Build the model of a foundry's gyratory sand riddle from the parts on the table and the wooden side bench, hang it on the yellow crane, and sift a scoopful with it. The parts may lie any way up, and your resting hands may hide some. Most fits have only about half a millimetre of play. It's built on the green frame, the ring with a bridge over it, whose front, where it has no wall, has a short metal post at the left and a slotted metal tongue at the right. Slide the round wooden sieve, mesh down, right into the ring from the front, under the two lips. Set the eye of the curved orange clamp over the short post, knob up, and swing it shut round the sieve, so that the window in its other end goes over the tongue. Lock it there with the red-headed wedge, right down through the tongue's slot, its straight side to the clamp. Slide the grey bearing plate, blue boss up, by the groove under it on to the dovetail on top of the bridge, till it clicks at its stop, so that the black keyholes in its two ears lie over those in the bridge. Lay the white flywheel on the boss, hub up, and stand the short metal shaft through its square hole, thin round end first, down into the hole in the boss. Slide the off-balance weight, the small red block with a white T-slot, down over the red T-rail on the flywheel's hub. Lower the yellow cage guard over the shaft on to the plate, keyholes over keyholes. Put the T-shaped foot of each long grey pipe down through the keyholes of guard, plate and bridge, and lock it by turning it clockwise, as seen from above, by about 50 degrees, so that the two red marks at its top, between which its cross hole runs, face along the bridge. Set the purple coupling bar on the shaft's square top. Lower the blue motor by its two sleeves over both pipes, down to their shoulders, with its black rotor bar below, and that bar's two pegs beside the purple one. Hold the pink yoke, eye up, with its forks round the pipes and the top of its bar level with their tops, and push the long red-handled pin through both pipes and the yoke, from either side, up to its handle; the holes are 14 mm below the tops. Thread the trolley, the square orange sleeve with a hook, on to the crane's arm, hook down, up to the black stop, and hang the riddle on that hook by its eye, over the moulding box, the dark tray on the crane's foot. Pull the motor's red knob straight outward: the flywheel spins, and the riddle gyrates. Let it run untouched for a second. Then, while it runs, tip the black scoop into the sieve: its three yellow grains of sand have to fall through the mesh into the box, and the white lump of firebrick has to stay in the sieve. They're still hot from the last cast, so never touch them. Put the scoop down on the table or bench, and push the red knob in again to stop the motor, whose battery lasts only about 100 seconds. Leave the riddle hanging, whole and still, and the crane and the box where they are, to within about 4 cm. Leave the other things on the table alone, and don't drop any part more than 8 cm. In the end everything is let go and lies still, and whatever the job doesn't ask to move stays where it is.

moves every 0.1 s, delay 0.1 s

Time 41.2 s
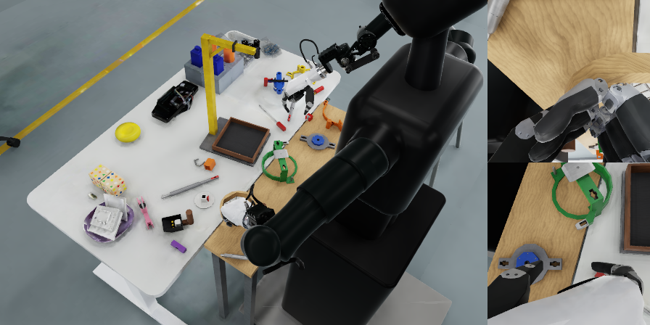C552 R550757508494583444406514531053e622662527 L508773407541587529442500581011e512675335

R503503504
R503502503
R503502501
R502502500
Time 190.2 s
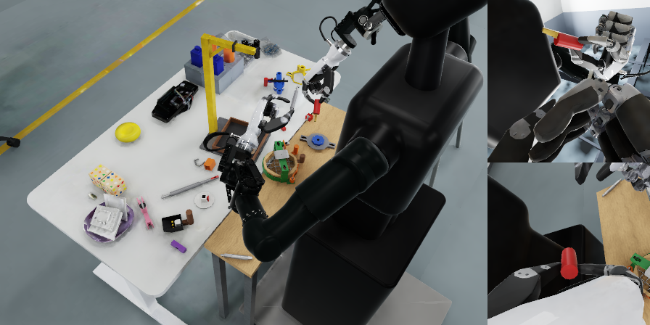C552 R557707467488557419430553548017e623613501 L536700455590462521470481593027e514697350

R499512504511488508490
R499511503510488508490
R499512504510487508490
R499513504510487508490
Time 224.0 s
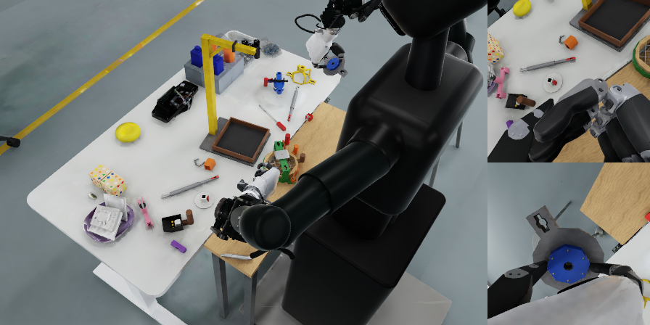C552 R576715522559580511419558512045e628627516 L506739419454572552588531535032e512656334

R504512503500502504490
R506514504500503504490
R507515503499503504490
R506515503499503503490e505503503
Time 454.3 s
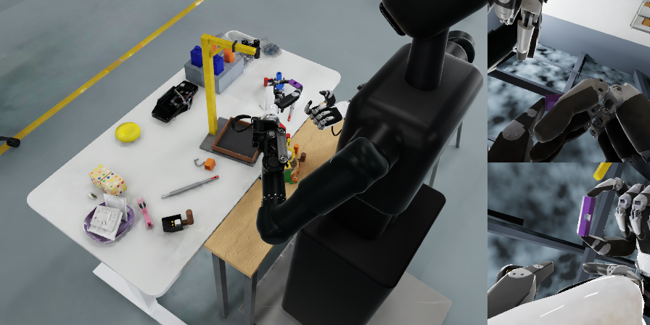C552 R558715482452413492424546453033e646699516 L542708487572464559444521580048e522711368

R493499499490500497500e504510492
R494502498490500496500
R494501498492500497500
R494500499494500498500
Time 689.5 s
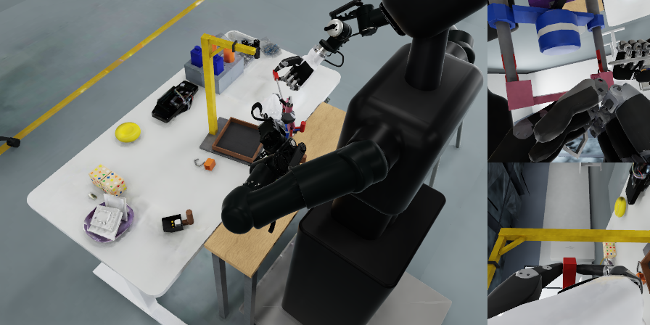C552 R529727525401498487497600501012e632666528 L539716469576534555448483583019e502680358

L500502500
hold
hold
hold
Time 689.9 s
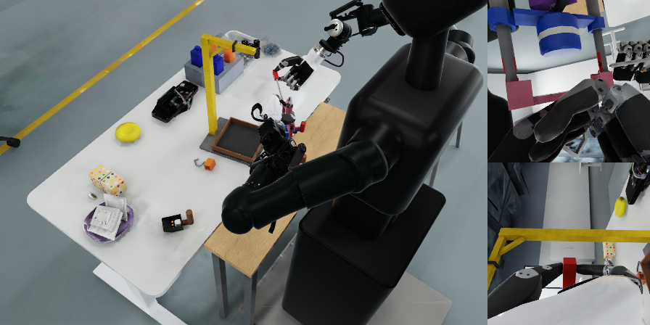C552 R529727525401498487498600501012e632666528 L539716469576534555448483583019e502680358

hold
L500502501
L500503501498500500490
L499504500
L499503501498501500490
L500504501
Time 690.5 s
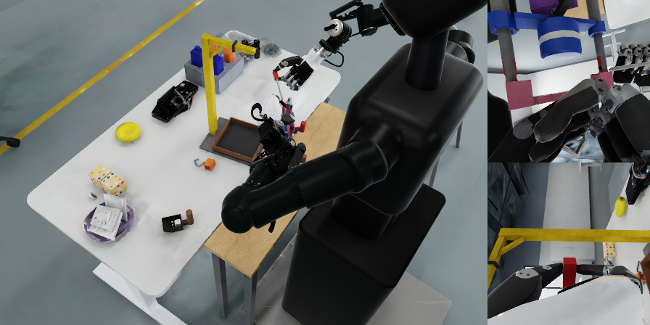C552 R529727525401498487498600501012e632666528 L538718469577534554448484584019e502681358

L500504500
L500505500
L500505500
L500505500
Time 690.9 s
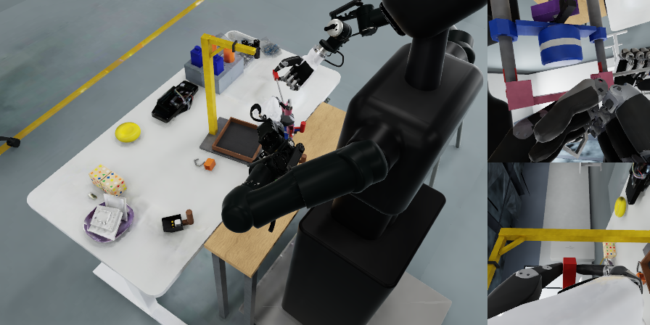C552 R529727525401498487498600501012e632666528 L538719469577535553448485584019e502681359

L500505500
L500503500
hold
hold
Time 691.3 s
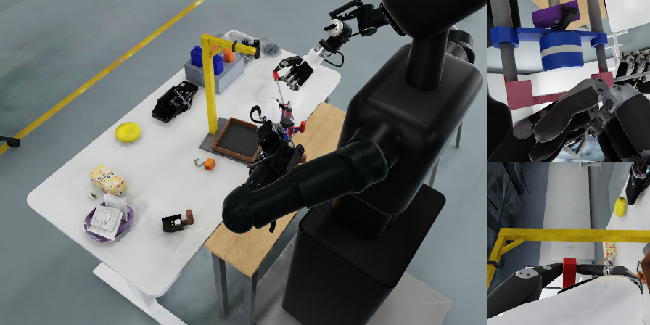C552 R529727525401498487498600501012e632666528 L538721469577535553448485584019e502682359

hold
R502500500502500502491 L500501500499500500490
R503500500503501502491 L500501499498500500490
R503500499
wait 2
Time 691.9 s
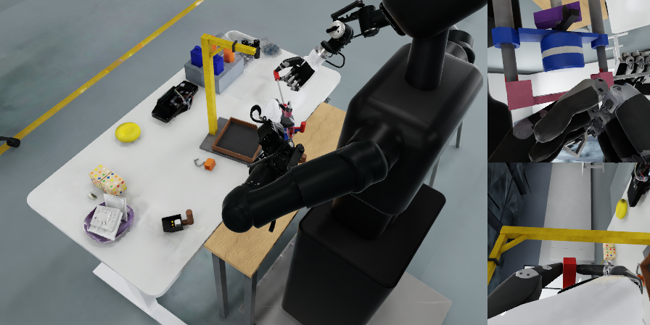C552 R530727525401496488496600504012e633666528 L539721469577535553448486584019e502681359

hold
hold
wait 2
R500500499
R500500497
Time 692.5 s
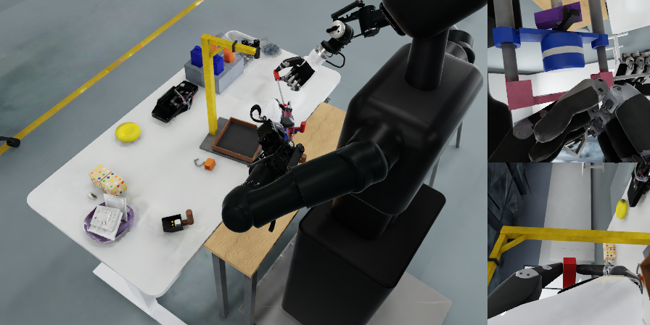C552 R530726525401496488496600504012e634666528 L538721469577536553448486585019e502681359

R501500495
R501501495
R501501497
R500501497
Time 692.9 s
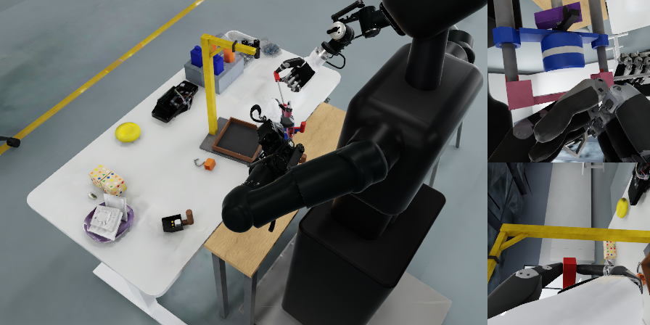C552 R530726523401496488496600504012e634666528 L538721469577536553448487585019e502681359

R500500496
R501500495
R501501495
R501501496
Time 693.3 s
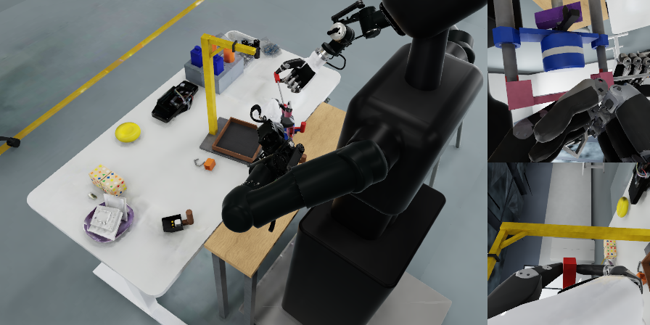C552 R530726522401496488496600504012e634666528 L539721469577536553448487585019e502681359

R501501496
R501501496
R501501495
R501501495
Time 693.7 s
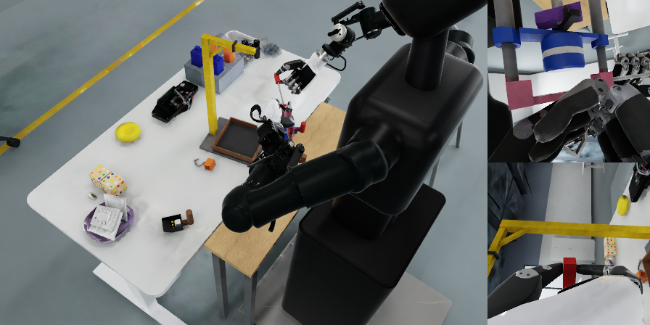C552 R530726520401496488496600504012e634666528 L539721469577536553448487585019e502681359

R501501497
R501501496
R501501495
R501501493
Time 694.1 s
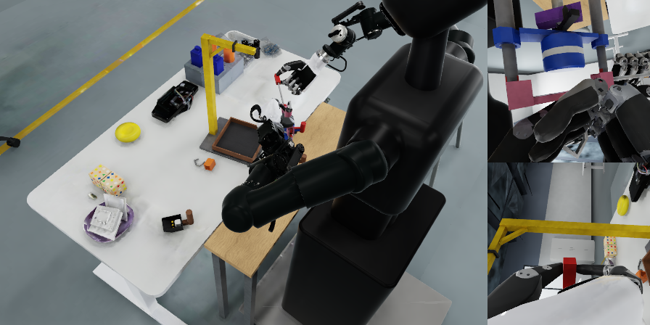C552 R531726520401496489496600504012e635666528 L539721469577536553448487585019e502681359

R500500500500500500491
hold
hold
hold
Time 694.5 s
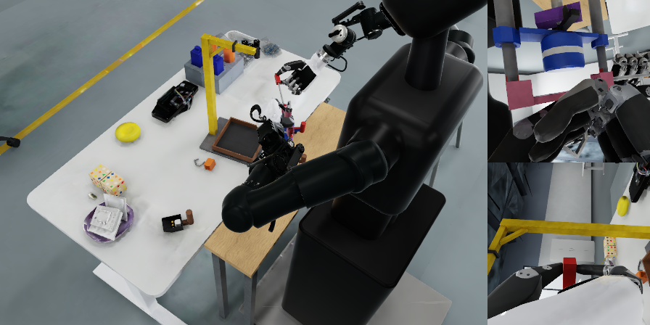C552 R531726520401496489496600504012e635666528 L538721469577536553448486585019e502681359

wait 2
R500502499
R500502497
R501502496
R501502494
R500500500
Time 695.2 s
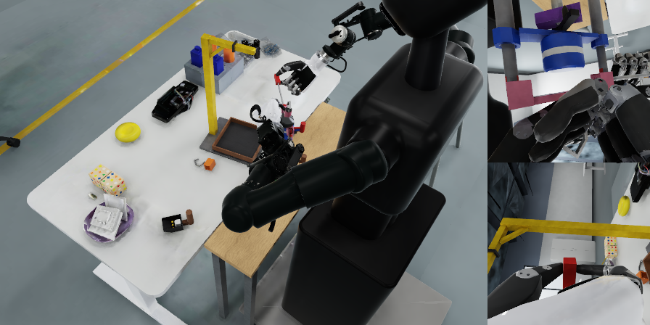C552 R530726519401495489495600505012e635666528 L538721469577536553448486584019e502681359

R500500500
hold
hold
hold
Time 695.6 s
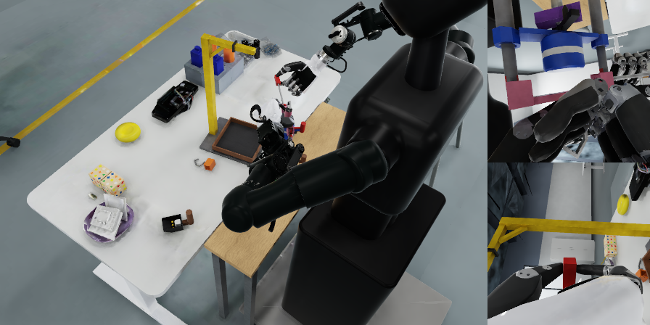C552 R530726518401496489496600504012e635666528 L538721469577536553448486585019e502681359

hold
R500500500
R500501499499500501491
R499501497
R499501496500499500491
R499500496
R499499497501499500491
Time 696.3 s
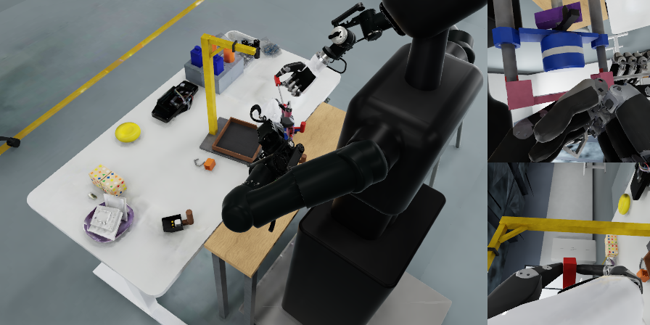C552 R530726518401495488495600504013e634666528 L538721469577536553448486584019e502681359

R500498498502499500491
R501497497502500500491
R503498498501502500491
R504500499
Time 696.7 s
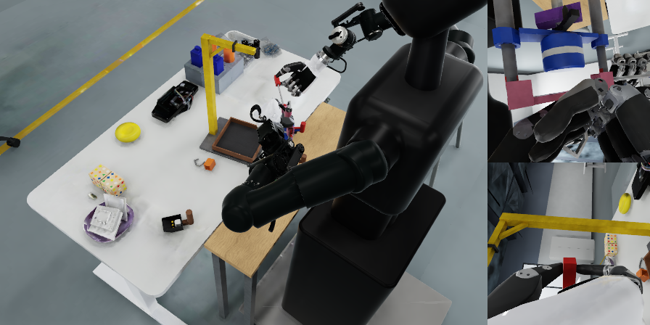C552 R530726517401496488495600506013e634666528 L538721469577536553448487584019e502681359

R503501499499502500491
R503503499
R502503499498501500491
R501504500497500500491
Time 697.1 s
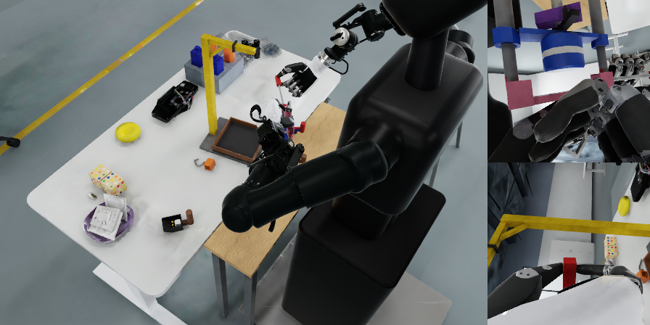C552 R531726516401495490495600506013e635666528 L538721469577536553448486584019e502681359

R499503500
R498502498499498500491
R498501496
R499500497501499500491
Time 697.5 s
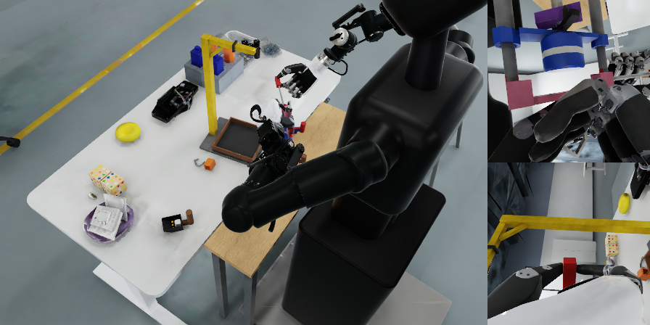C552 R531727516401495489495600503013e635666528 L538721469577536553448486585019e502681359

R500499498
R501499498
hold
hold
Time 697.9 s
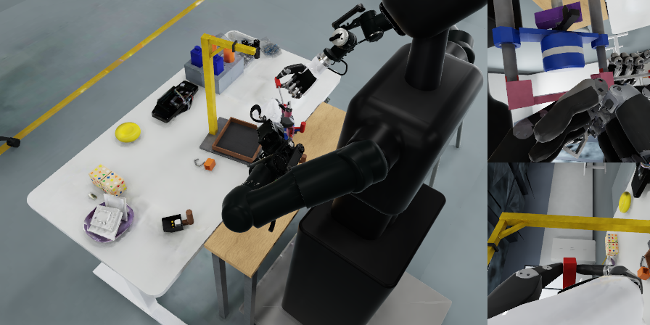C552 R531726515401495489495600504013e635666528 L538721469577536553448486585019e502681359

hold
R501500499
R500500500
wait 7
R500501500
R500502500498500500491
R500502498
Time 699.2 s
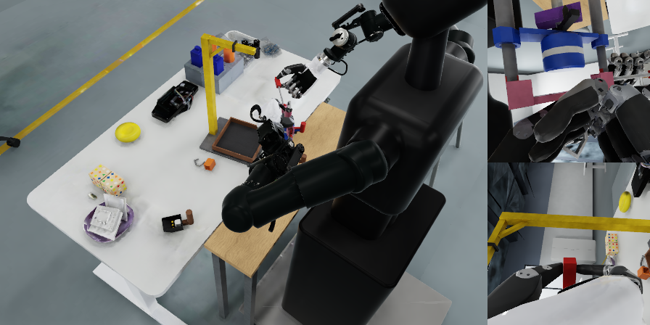C552 R531726515401495489495600504013e635666528 L538721469577536553448487585019e502681359

R501501496
R501500495
R501501495
R501500495
